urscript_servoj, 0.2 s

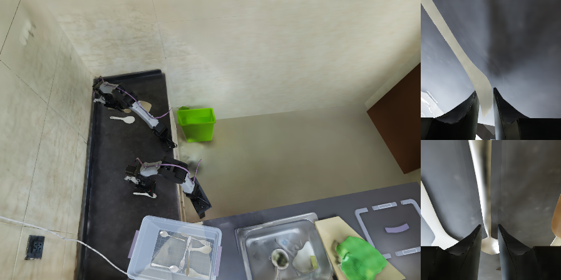R joints -62 137 115 -68 0 -21, 190 -614 3, -1 0 -100, -65 -76 0, 19. L joints -43 98 57 -46 -22 7, 232 102 21, 29 24 -93, -71 -59 -37, 16. Camera 81 564 1363, -23 -40 -89, -87 49 0
servoj([-1.0795, 2.3961, 2.0002, -1.1820, 0.0087, -0.3677]) # right
rq_move(200) # right
servoj([-0.7583, 1.7038, 0.9886, -0.8038, -0.3795, 0.1272]) # left
rq_move(209) # left

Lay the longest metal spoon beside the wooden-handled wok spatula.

servoj([-1.0842, 2.3862, 1.9523, -1.1556, 0.0108, -0.3836]) # right
rq_move(255) # right
servoj([-0.7571, 1.7328, 0.9889, -0.7967, -0.3732, 0.1284]) # left
rq_move(255) # left
